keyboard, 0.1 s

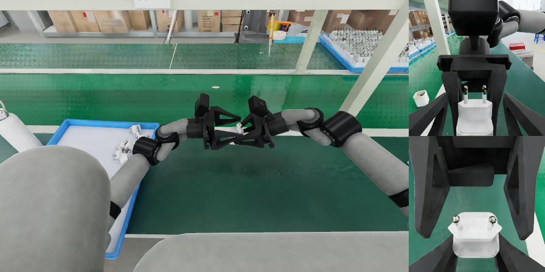R 92 421 399, -86 50 7, 0 -13 99, 35. L 87 378 393, 100 -5 -3, -2 13 -99, 58. Base. Camera 539, -1 72 69, 100 1 0

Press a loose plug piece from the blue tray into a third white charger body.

R> d13 r1 w2 e1 x35 L> a11 s1 j1
